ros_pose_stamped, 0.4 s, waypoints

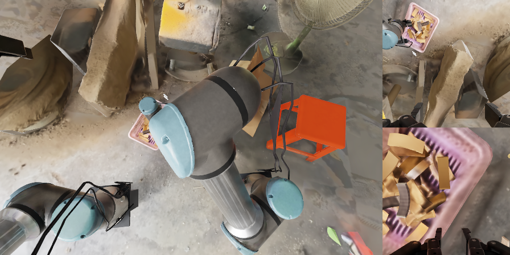R 349 79 -361, -8 -14 -99, 4 -99 14, 32. L 375 366 239, 50 -2 -87, 0 100 -2, 88. Camera 80 -1 566, 29 -7 -96, -9 -100 4
right_pose: {position: {x: 0.3492, y: 0.0787, z: -0.3612}, orientation: {x: 0.997, y: 0.020, z: -0.041, w: 0.069}}
right_gripper: {position: 0.0321}
left_pose: {position: {x: 0.3752, y: 0.3659, z: 0.2390}, orientation: {x: 0.000, y: 0.966, z: -0.008, w: 0.257}}
left_gripper: {position: 0.0876}

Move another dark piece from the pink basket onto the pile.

right_pose: {position: {x: 0.3667, y: 0.1784, z: -0.3852}, orientation: {x: 0.982, y: 0.018, z: -0.064, w: 0.180}}
right_gripper: {position: 0.0318}
